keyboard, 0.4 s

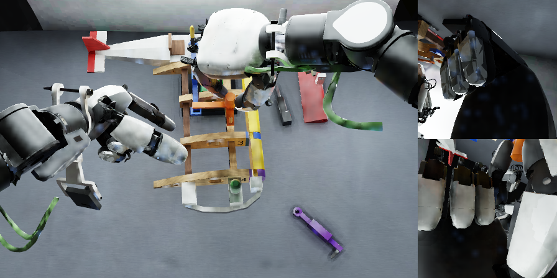R 33 591 355, -25 88 -40, 87 1 -50, 13, tips 38 91 67, 40 53 73, 25 72 4, 40 72 -9, 54 69 -26. L -58 613 292, 98 17 13, -20 61 77, 88, tips 22 -127 72, 28 -15 77, 17 -69 6, 31 -69 -8, 46 -70 -20. Camera 745, 0 90 44, 100 0 0

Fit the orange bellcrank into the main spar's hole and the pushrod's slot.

R> f1 x13 L> z5
